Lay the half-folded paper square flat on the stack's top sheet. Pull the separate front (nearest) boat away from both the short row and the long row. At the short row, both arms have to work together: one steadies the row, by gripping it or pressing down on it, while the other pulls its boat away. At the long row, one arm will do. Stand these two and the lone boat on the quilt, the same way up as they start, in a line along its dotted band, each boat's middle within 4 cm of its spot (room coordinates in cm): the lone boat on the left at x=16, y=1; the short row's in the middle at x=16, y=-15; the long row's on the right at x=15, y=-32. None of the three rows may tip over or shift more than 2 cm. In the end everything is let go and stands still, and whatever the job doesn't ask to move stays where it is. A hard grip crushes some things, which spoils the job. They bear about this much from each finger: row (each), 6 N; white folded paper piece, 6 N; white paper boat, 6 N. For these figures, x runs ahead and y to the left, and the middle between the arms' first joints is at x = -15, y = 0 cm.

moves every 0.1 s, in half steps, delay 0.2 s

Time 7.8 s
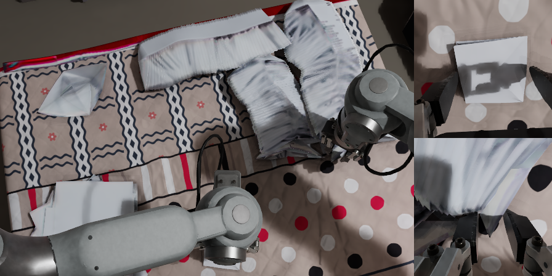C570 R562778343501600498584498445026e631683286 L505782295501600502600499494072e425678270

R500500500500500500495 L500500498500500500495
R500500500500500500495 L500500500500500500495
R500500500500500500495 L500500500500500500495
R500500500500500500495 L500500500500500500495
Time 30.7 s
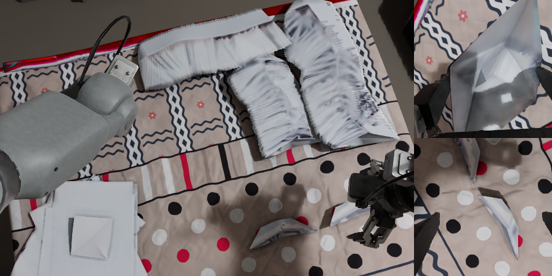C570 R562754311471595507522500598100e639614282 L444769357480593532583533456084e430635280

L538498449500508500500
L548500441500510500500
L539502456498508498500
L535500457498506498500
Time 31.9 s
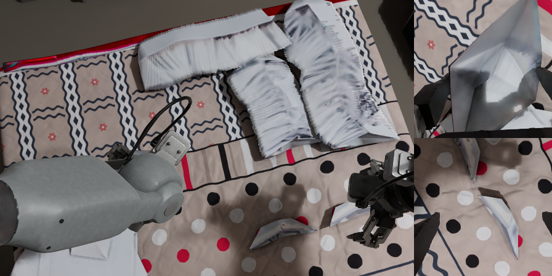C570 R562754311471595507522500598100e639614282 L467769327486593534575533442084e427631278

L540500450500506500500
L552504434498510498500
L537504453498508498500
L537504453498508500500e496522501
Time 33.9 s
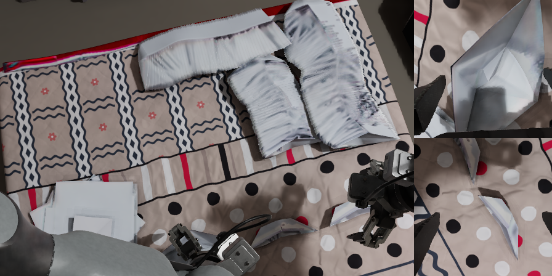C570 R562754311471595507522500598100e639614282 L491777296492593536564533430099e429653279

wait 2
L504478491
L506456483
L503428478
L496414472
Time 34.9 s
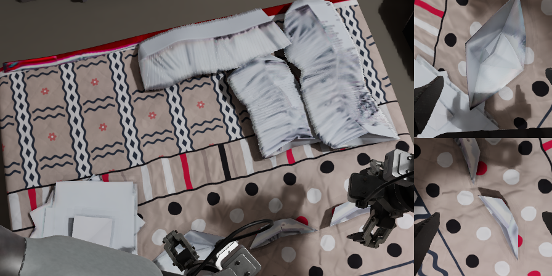C570 R562754311471595507522500598100e639614282 L487755289492593536564532430099e423641276

hold
hold
hold
hold
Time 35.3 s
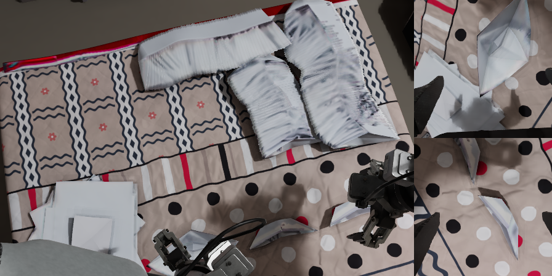C570 R562754311471595507522500598100e639614282 L487753289492593536564532430099e420637274

hold
hold
hold
hold
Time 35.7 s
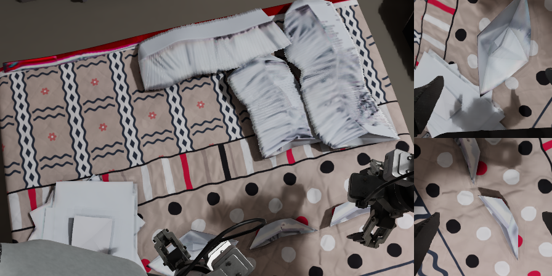C570 R562754311471595507522500598100e639614282 L487753289492593536564532430099e420637274

hold
hold
hold
hold
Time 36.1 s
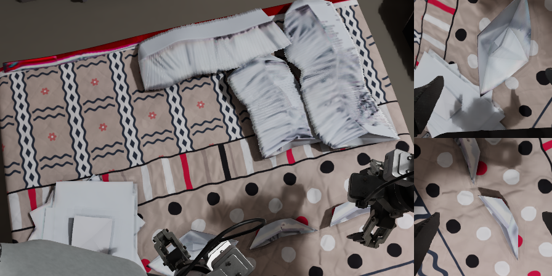C570 R562754311471595507522500598100e639614282 L487753289492593536564532430099e420637274

hold
hold
hold
hold
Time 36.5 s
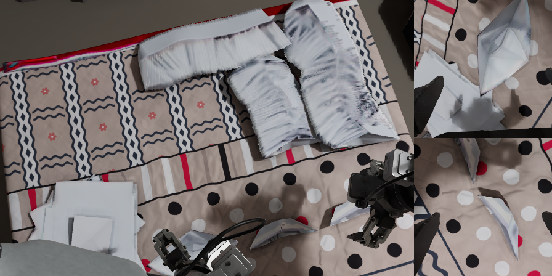C570 R562754311471595507522500598100e639614282 L487753289492593536564533430099e420637274

done
